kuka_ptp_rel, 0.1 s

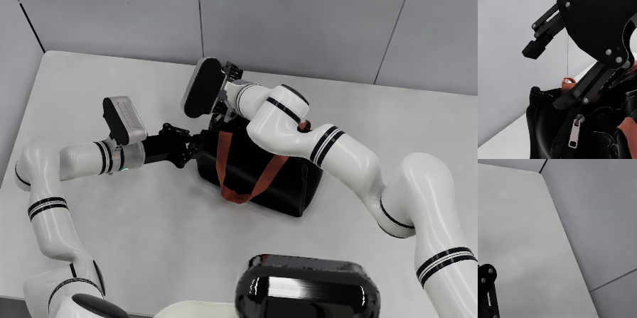R joints 96 117 -120 -34 -132 -50 167, 530 160 233, 56 36 -74, 82 -30 48, 60. L joints -25 -111 48 58 113 86 -93, 444 194 165, 49 -71 -50, -83 -56 -1, 7. Camera -85 54 1224, 43 5 -90, 11 -99 0

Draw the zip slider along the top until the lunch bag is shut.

R: PTP_REL {A1 -0.13, A2 -0.08, A3 -0.04, A4 -0.30, A5 -0.07, A6 -0.09, A7 0.10}
L: PTP_REL {A1 0.17, A2 -0.10, A3 0.01, A4 0.17, A5 -0.06, A6 -0.03, A7 0.27}
L: GRIP(0.0)
